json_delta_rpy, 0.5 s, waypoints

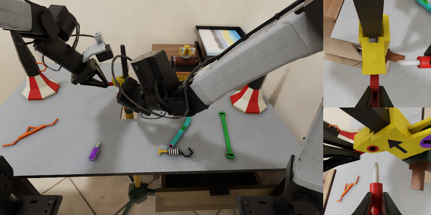R 271 86 120, 60 65 -46, 21 -69 -70, 12. L 326 148 128, 19 -61 -77, -96 -29 -1, 7. Camera -166 -14 465, 75 -2 -66, -1 -100 3

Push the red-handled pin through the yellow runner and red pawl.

{"right": {"rotation": {"roll": 0.0, "pitch": -0.1, "yaw": 0.0}, "grip": 0.00}, "left": {"position": {"x": 0.9, "y": -2.4, "z": -5.7}, "rotation": {"roll": 0.4, "pitch": 0.8, "yaw": 0.2}, "grip": 0.00}}
